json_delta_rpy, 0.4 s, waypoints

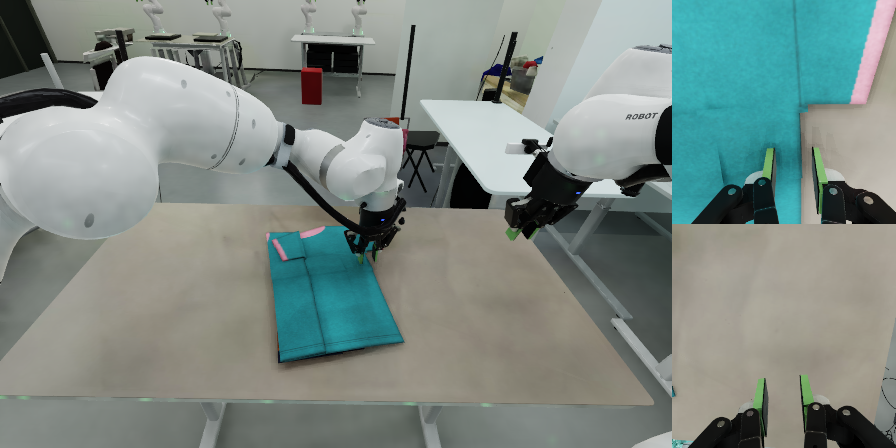R 418 -385 185, 17 4 -98, 16 -99 -1, 34. L 503 -97 28, -1 0 -100, 22 -98 0, 31. Camera -76 6 578, 79 -3 -61, -1 -100 3

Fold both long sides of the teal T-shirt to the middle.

{"right": {"position": {"x": 0.0, "y": 0.1, "z": -0.1}}, "left": {"position": {"x": 1.3, "y": -1.0, "z": -12.2}, "rotation": {"roll": 0.1, "pitch": -0.2, "yaw": 0.0}}}
